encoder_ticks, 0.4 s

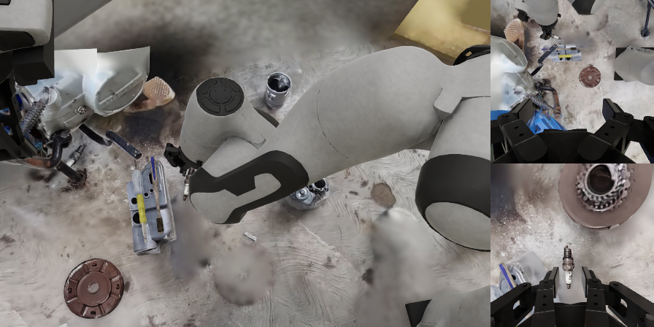R joints 41 26 9 -127 6 163 19, 383 147 65, 5 20 -98, -35 -91 -21, 29. L joints 0 -43 0 -125 0 82 45, 299 304 521, 0 -1 -100, -100 2 0, 85. Camera 0 104 1019, 37 -6 -93, -17 -99 0
2511,2342,2148,607,2112,3904,2259,29,2045,1555,2042,626,2042,2978,2561,85

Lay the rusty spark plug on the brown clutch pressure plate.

2519,2377,2138,630,2098,3930,2259,29,2045,1555,2042,626,2042,2978,2561,85
